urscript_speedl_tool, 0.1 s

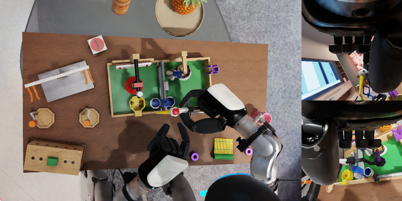R 215 692 -60, -67 73 -11, 8 -8 -99, 13, tips -30 -81 202, -27 -110 211, -11 -72 124, 12 -75 124, 33 -86 130. L 182 659 -100, 33 42 85, 59 -79 16, 31, tips 3 79 199, 4 127 207, 10 76 122, 32 81 120, 54 87 122. Camera 1016, 18 98 -5, 98 -18 0

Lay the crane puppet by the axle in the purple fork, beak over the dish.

speedl(in_tool([0.055, -0.025, -0.040, -0.10, 0.11, 0.06]), a=5) # right
rq_move(255) # right
set_thumb([0.000, 0.000, 0.000]) # right
set_index([0.000, 0.000, 0.000]) # right
set_middle([0.000, 0.000, 0.000]) # right
set_ring([0.000, 0.000, 0.000]) # right
set_little([0.000, 0.000, 0.000]) # right
speedl(in_tool([0.018, -0.018, -0.029, 0.03, 0.00, -0.19]), a=5) # left
rq_move(159) # left
set_thumb([0.000, 0.000, 0.000]) # left
set_index([0.000, 0.000, 0.000]) # left
set_middle([0.000, 0.000, 0.000]) # left
set_ring([0.000, 0.000, 0.000]) # left
set_little([0.000, 0.000, 0.000]) # left
